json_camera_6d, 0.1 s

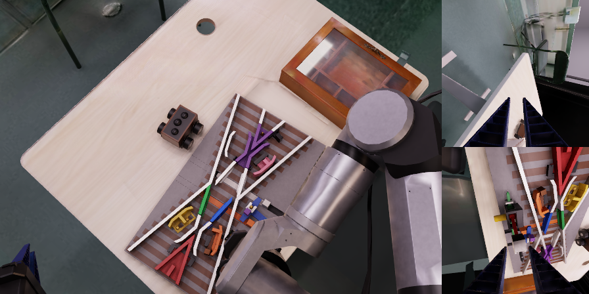R 60 189 893, -2 6 100, -79 -62 3, 35. L -365 200 894, -27 -54 80, -19 -78 -59, 21. Camera 1024, 0 -34 -94
{"right": {"position": [0.060, 0.189, 0.893], "rotation": [-0.618, 0.784, -0.059, -0.786, -0.618, 0.026], "gripper": 0.035}, "left": {"position": [-0.365, 0.200, 0.894], "rotation": [-0.944, 0.313, -0.103, -0.194, -0.781, -0.594], "gripper": 0.021}}

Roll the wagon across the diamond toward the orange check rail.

{"right": {"position": [0.059, 0.186, 0.873], "rotation": [-0.620, 0.783, -0.056, -0.785, -0.620, 0.020], "gripper": 0.037}, "left": {"position": [-0.365, 0.200, 0.894], "rotation": [-0.944, 0.312, -0.102, -0.194, -0.780, -0.595], "gripper": 0.022}}
